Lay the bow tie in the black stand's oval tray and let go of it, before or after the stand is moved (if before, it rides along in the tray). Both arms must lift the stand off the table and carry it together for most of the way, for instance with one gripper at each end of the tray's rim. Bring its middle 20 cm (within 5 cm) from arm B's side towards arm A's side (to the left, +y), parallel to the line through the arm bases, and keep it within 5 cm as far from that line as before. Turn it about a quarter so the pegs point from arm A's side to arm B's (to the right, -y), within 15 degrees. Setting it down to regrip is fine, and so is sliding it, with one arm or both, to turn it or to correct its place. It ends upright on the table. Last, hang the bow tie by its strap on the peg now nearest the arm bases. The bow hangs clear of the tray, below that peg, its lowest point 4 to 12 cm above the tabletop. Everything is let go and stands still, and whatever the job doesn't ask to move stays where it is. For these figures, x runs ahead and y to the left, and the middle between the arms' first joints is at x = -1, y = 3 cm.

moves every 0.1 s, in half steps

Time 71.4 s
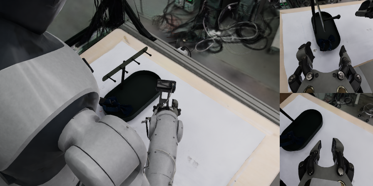C552 R522769446507556582600500492035e504714318 L456765454574555539552490415084e352698385

R529490467506482498500 L480544495502506496500
R525490475506486498500 L486532497502506496500
R519492479504488498500 L488528497504504496500
R519494481504490498500 L490526498504504496500
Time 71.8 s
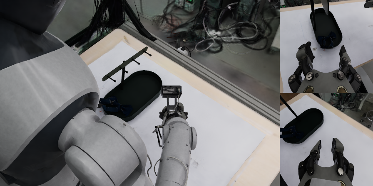C552 R525767441498553585600499503035e509711313 L453771453578551537548490413084e351698387

R515494485504490500500 L492522494
R515494487502492500500 L494518496500504498500
R514494491 L496512496
R510494494504496500500 L494512498502502498500
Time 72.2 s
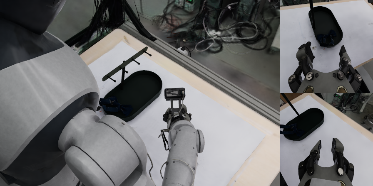C552 R527766439493551586600500508035e512709311 L452774453579549536546490412084e351699389

R506494494504492500500 L496512496
R512496489502494500500 L496516492502504498500
R512496493 L498510494
R508498498 L498508498
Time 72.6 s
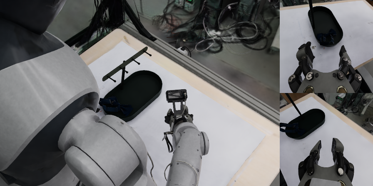C552 R528766438490550586599500512035e513708310 L451776452581547536545490411084e352699389

hold
hold
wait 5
L508516502
L516530505
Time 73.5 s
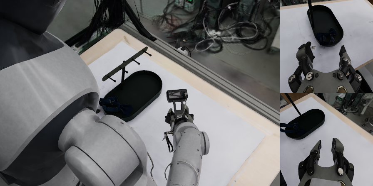C552 R528766438490550586599500512035e514708310 L452778452581548535544490411084e353700391

L524530507
L529524511
L527518513
L525514513
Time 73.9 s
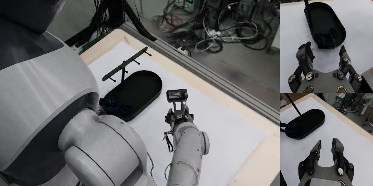C552 R528766438490550586599500512035e514708310 L457783454581548535544490411084e358704393

L518508507
L512504503
L506502502500498500460
L502502502500498500460
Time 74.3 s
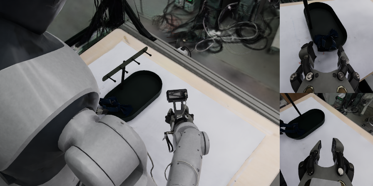C552 R528766438490550586599500512035e514708310 L459784455581548535545490411067e360705394

L502500500500500500460
L500500500500500500460
L500500500500500500460
L500500500498500500460
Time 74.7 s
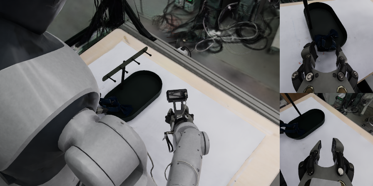C552 R528766438490550586599500512035e514708310 L459784455581547535545490411061e360705394

L494476496
L486452495
L478438491
L474434491
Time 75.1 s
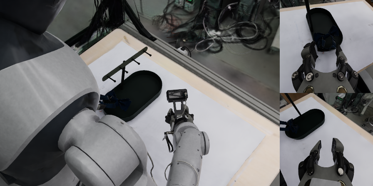C552 R528766438490550586599500512035e514708310 L457776454581548535544489411060e355702391

L473428489
L473426489
L480446493
L484464495
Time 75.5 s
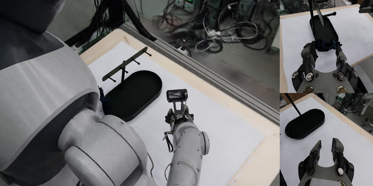C552 R528766438490550586599500512035e514708310 L453763452581548535544489411060e348695387

L492482496
L496494500
hold
hold
